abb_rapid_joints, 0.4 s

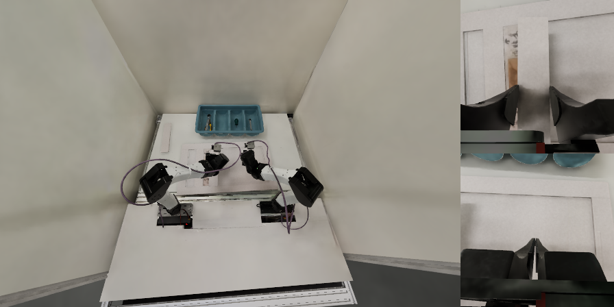R joints 42 79 33 11 34 21, 310 -134 99, 87 4 -48, 5 -100 1, 2. L joints -55 90 51 -17 -42 -38, 278 77 94, 79 4 -61, -2 -99 -10, 53. Camera -181 -1 968, 51 -3 -86, -3 -100 1
T_ROB_R: MoveAbsJ [42.5,79.0,32.5,11.0,34.4,21.2], vmax, fine, tool0;
T_ROB_R: g_MoveTo 2.5;
T_ROB_L: MoveAbsJ [-55.4,90.2,50.9,-17.0,-42.4,-38.2], vmax, fine, tool0;
T_ROB_L: g_MoveTo 53.0;

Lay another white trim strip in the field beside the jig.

T_ROB_R: g_MoveTo 2.3;
T_ROB_L: MoveAbsJ [-55.8,99.3,49.3,-3.8,-44.5,-42.4], vmax, fine, tool0;
T_ROB_L: g_MoveTo 11.8;
